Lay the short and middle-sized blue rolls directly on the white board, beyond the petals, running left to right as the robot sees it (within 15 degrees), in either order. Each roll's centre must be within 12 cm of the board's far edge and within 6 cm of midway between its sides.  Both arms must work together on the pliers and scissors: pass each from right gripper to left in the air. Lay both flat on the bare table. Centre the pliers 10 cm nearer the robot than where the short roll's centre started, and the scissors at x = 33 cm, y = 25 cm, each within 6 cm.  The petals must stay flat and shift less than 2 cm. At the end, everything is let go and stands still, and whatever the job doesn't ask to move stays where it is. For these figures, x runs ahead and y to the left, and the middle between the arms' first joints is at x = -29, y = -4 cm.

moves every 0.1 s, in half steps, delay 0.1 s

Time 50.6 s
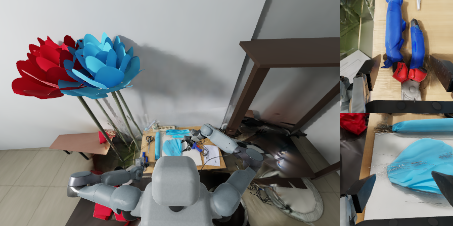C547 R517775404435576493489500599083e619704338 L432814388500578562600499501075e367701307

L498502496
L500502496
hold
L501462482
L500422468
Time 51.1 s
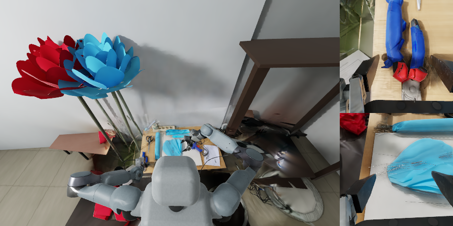C547 R517775404435576493489500599083e619704338 L431813387500578562600499502078e366700305

L506396469
L510394469
L509436483
L510476499
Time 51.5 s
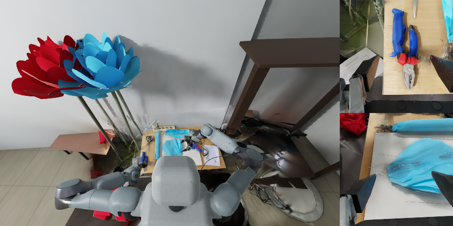C547 R517775404435576493489500599083e619704338 L431796380499579562600500502078e363692293

L502496504
L502496504
L502496504
L502496504
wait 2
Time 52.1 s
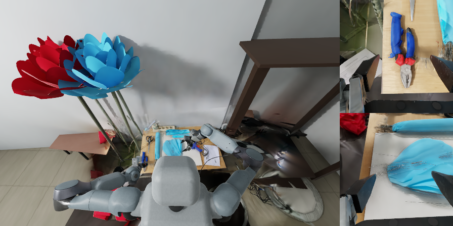C547 R517775404435576493489500599083e619704338 L431794380500578562600499502078e363692291

hold
hold
hold
hold
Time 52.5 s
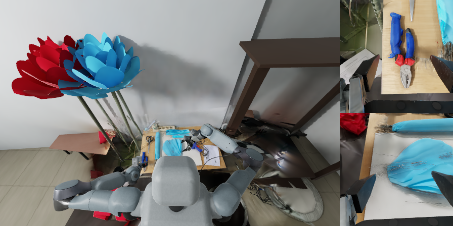C547 R517775404435576493489500599083e619704338 L431794381500578562600499501078e363692291

hold
hold
hold
hold
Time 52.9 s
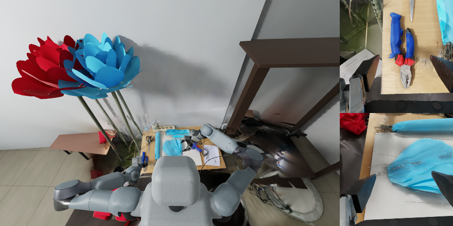C547 R517775404435576493489500599083e619704338 L431794381500578562600499501078e363692291

hold
hold
hold
hold
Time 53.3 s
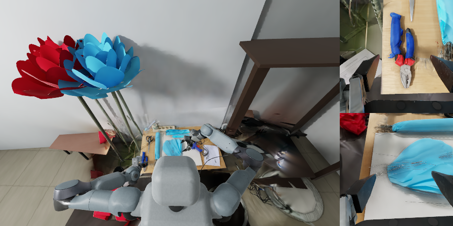C547 R517775404435576493489500599083e619704338 L431794381500578562600499501078e363692291

done
